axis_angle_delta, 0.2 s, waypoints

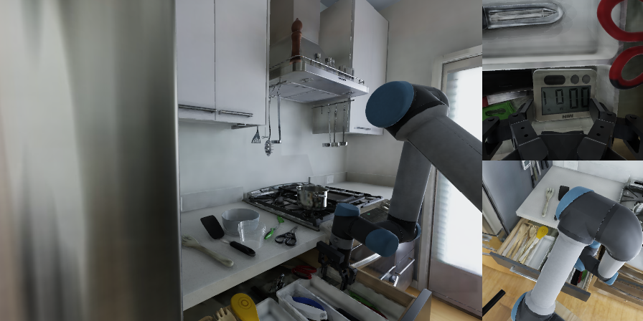R 479 148 -128, 14 3 -99, 96 23 15, 67. Camera -65 718 379, 94 -34 -7, -34 -94 0

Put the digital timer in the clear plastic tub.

position: -0.4 0.0 1.8; rotation: -0.54 0.84 -0.02 0.2; gripper: 5.5
